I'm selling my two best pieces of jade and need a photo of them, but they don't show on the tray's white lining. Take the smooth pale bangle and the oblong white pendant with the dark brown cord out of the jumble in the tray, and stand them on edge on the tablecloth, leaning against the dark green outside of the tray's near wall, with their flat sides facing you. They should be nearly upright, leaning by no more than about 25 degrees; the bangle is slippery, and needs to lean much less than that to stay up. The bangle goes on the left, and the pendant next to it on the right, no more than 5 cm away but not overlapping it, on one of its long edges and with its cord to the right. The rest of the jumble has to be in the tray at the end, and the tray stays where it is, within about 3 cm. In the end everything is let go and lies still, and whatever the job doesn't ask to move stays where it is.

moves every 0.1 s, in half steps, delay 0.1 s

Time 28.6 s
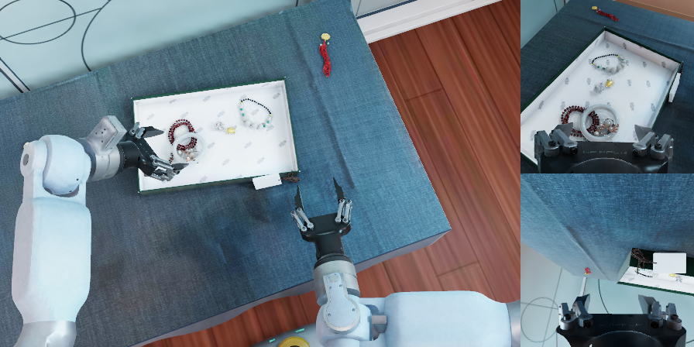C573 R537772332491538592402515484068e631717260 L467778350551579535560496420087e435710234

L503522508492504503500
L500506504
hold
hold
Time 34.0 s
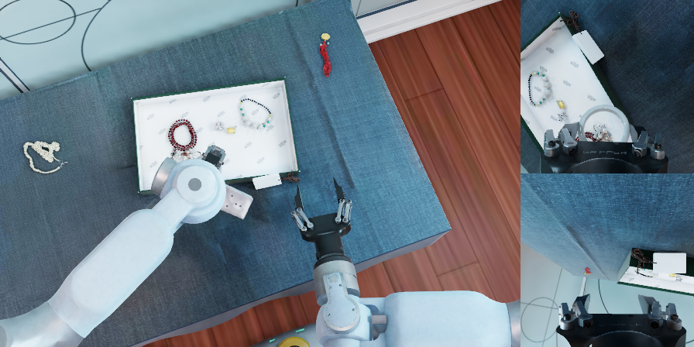C573 R537772332491538592402515484069e631717260 L482774336497592539452533419071e425694241

L530504473517546533500
L529508477518546531500
L524518478518546531500
L521522480517544533500
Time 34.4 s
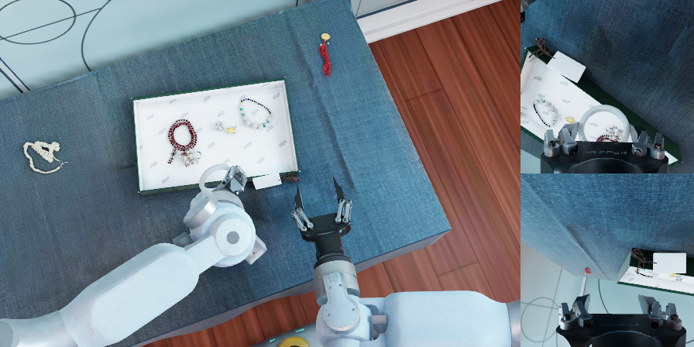C573 R537772332491538592402515484069e631717260 L487775333490584553422527444071e423692242

L513528484515542532500
L513530490516544530500
L509528495514538525500
L500530496510530523500
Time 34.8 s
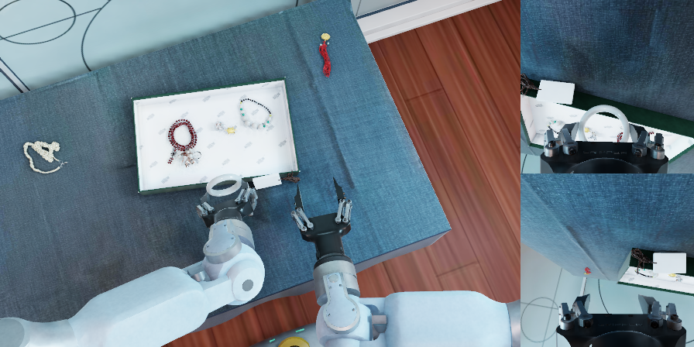C573 R537772332491538592402515484069e631717260 L490779331491574566404512474071e423691242

L496522500510522519500e502506496
L500518500507516514500e502508494
L502512496502508505500
L501508498
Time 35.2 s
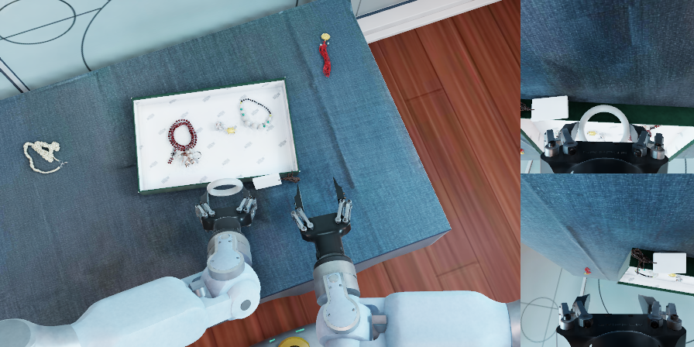C573 R537772332491538592402515484069e631717260 L490783331493569572401502488071e423691242

hold
hold
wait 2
L500506504
L499512508
